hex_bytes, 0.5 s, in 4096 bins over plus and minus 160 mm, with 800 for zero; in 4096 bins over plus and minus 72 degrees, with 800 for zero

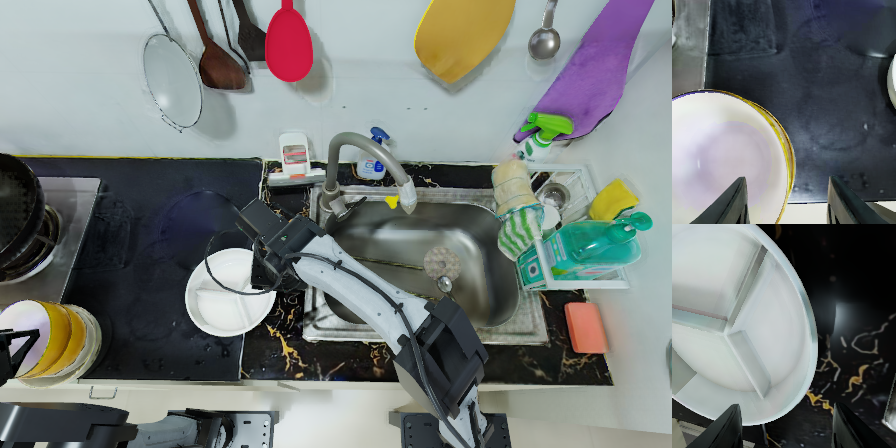R -119 722 211, -32 95 -1, 95 32 -1, 43. L -492 606 89, 7 81 59, 100 -7 -1, 40. Camera 1003, 1 90 43, 100 -1 0

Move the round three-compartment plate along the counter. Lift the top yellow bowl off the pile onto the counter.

81088E9BC8068057FD94171A80F92B82280F808984
